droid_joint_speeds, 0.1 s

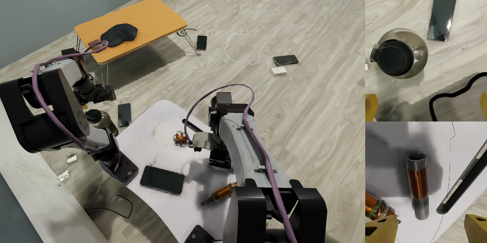R joints 39 96 67 -62 9 -76, 242 -68 332, 9 -13 -99, 90 44 2, 60. L joints 62 71 39 -44 0 1, 109 435 314, 11 22 -97, 88 -48 -1, 93. Camera 0 -101 914, 38 32 -87, 65 -76 0

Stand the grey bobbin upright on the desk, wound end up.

[0.01, 0.00, 0.00, 0.00, 0.02, 0.01, 0.37, 0.44, 0.21, 0.03, 0.16, 0.04, 0.00, 0.00]
